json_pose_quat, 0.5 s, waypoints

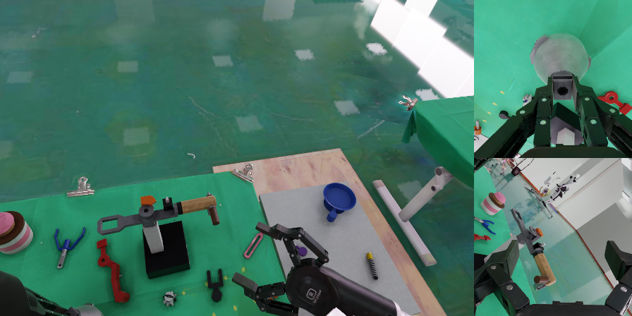R 404 -132 308, 60 80 8, 46 -41 79, 96. L 402 193 139, 2 -22 -97, 73 67 -14, 22. Camera 220 -48 763, 63 -19 -75, -20 -98 7
{"right": {"position": [0.404, -0.132, 0.308], "rotation": [0.007, -0.411, -0.541, -0.734], "gripper": 0.096}, "left": {"position": [0.402, 0.193, 0.139], "rotation": [0.054, 0.391, 0.913, -0.098], "gripper": 0.022}}

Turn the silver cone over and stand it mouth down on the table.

{"right": {"rotation": [0.007, -0.412, -0.541, -0.733]}, "left": {"position": [0.405, 0.221, 0.105], "rotation": [0.076, 0.490, 0.867, -0.048], "gripper": 0.009}}
